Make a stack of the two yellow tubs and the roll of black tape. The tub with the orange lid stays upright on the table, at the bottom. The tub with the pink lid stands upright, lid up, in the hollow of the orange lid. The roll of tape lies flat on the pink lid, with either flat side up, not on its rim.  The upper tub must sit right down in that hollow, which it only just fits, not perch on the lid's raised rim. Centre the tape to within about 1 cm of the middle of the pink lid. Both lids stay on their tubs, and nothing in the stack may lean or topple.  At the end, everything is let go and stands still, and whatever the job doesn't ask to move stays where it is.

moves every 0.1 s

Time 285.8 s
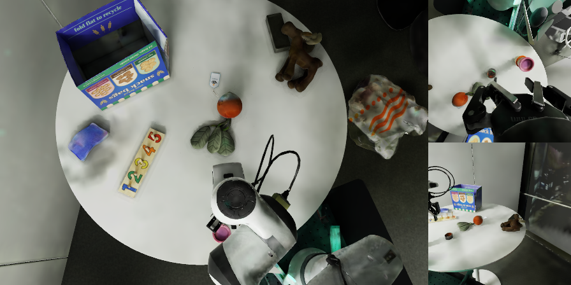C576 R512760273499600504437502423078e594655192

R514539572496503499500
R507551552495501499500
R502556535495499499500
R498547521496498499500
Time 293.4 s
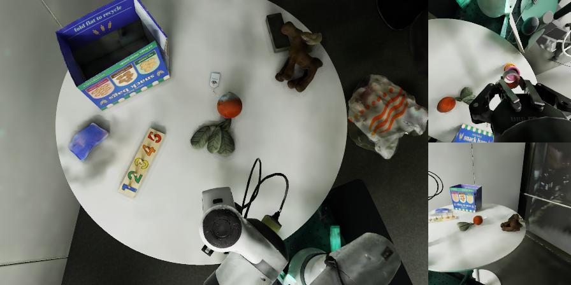C576 R508765256502600502442503419046e598657190

R494499492498499503490
R494499492498499503490
R496499493
R497499495
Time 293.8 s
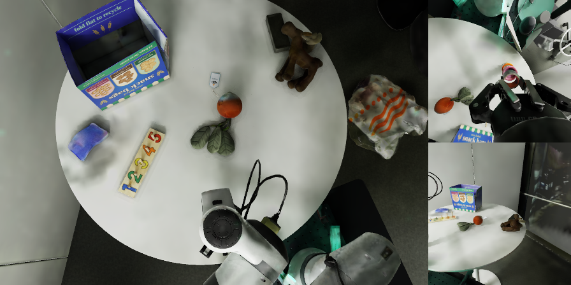C576 R507764255500600501441501419046e599657190

R499499497
hold
hold
R502499501
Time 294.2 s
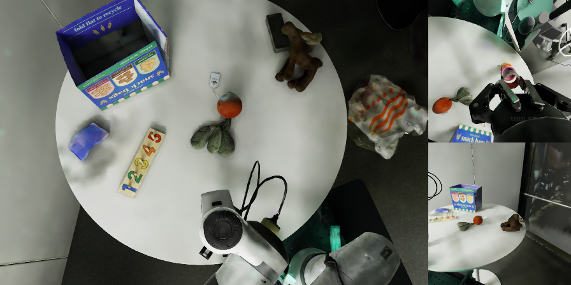C576 R506764254500600500442500418046e599658190

hold
hold
hold
hold
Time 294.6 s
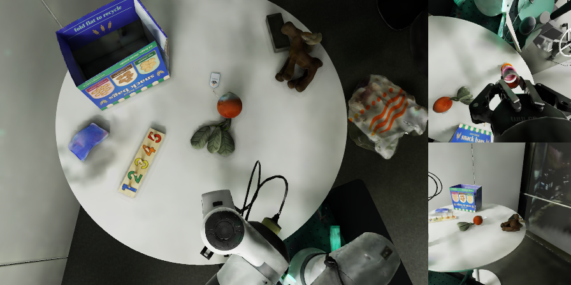C576 R507764254499600501443500418046e600658189

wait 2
R501504500
R502507500
R503508500
R501510500
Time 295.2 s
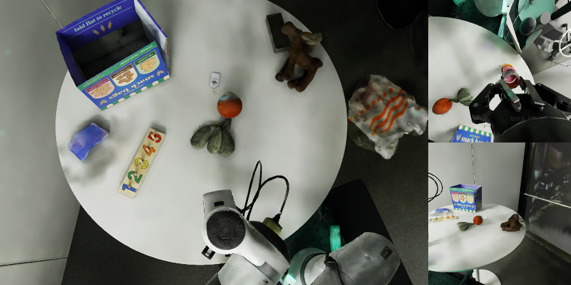C576 R508766254500600500442500418046e600658189

R500511500
R498511500
R498512499
R497510499
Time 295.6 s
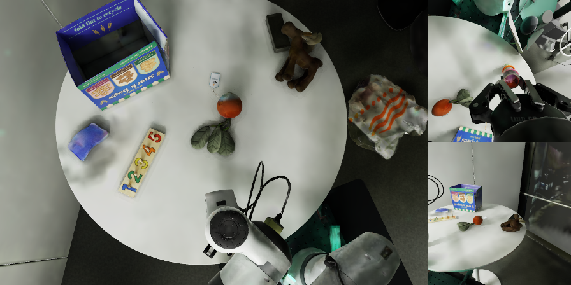C576 R508768255499600501442500419046e600658189

R497508498
R496505498
R496504498
R496504498
R496504498
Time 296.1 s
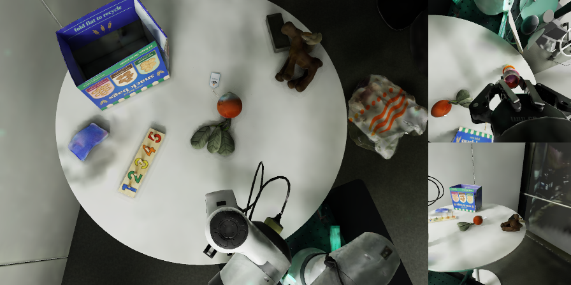C576 R508769255499600501442500418046e599658190

R496503498
R497502499
R498502499
R498502499499501499533
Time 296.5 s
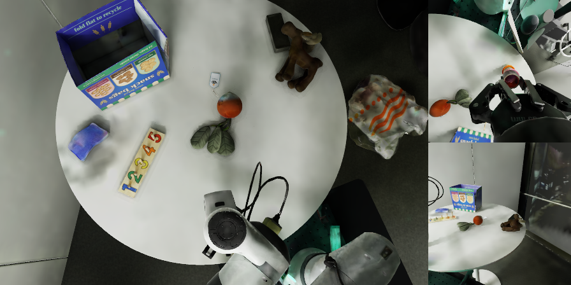C576 R508769254499600501443500418046e599657190

R499502499500501499533
R500502500500501499533
R500501500500501499526
R500498501500501500517
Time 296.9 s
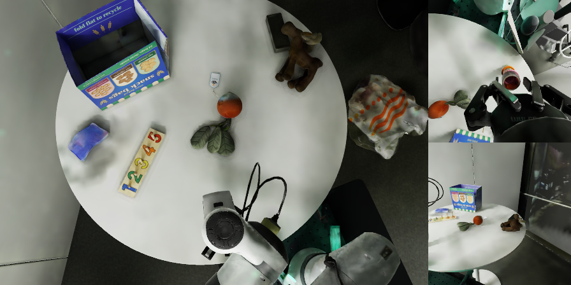C576 R508770254500600500443500418074e598656191

R499497501500501500509
R499496501
R500497501
R501497501
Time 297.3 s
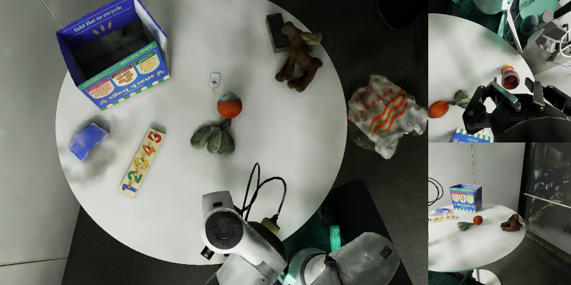C576 R507770254500600500443500418079e598656191

R502498501
R502499501
R502499501
R502499501
R502492501
R502486501
R502470501
R503458502
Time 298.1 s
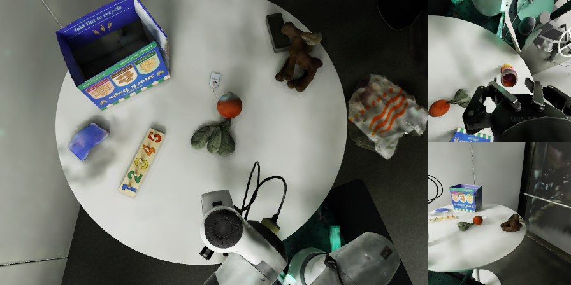C576 R507766254500600499442499418079e599657190

R503453502
R504453502
R504464502
R505474502
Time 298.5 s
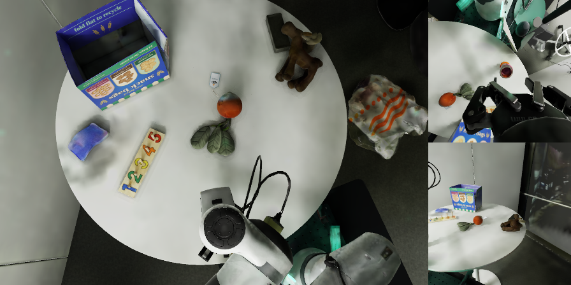C576 R506753254499600499443499418079e603661187

R505486502
R505493502
R504497502
R504499502
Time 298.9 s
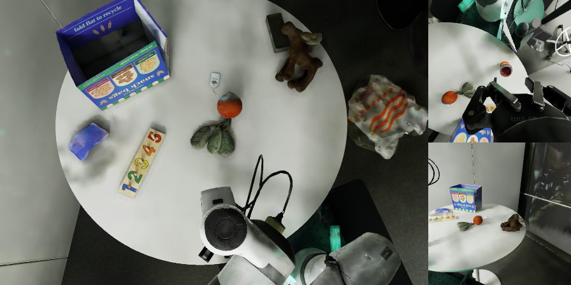C576 R507751254499600500442499418079e604662186

R504499502
R504499502
R503499502
R502499501
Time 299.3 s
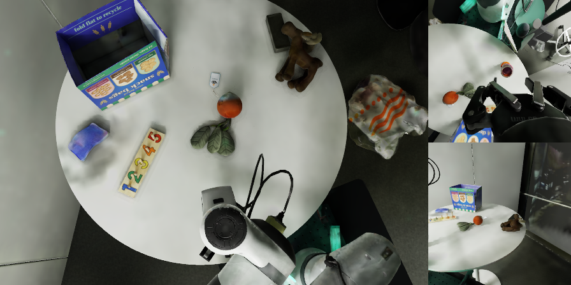C576 R507751254500600500442500418079e604662186

hold
hold
hold
hold
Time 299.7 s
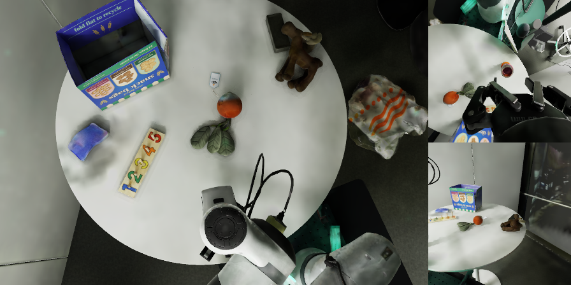C576 R508751254500600500442500418079e604662186

hold
hold
hold
hold
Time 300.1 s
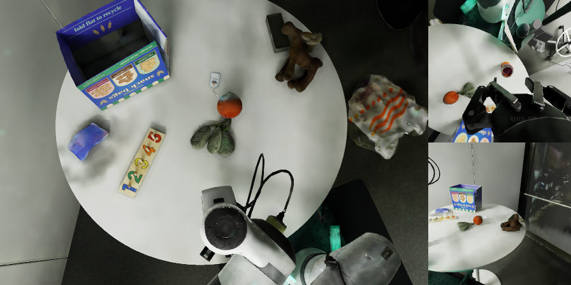C576 R508750254500600500442500418079e604662186

hold
hold
hold
hold
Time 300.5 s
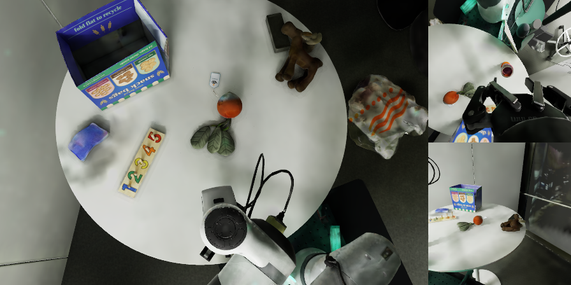C576 R508750254500600500442500418079e604662186

done
